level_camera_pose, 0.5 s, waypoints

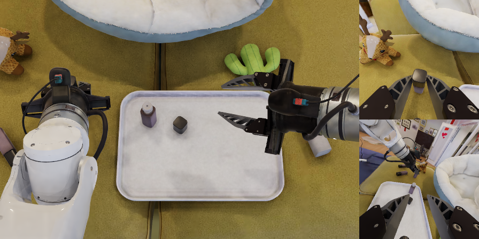R 83 741 391, -86 40 32, 17 -36 92, 43. L -204 836 472, -11 62 78, 99 5 11, 26. Camera 895, 0 90 44, 100 0 0
R521685348414540532517464592043 L449709368489562578599505511026

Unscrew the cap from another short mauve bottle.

R521685348414540532517464592044 L454687366514556581597507478011
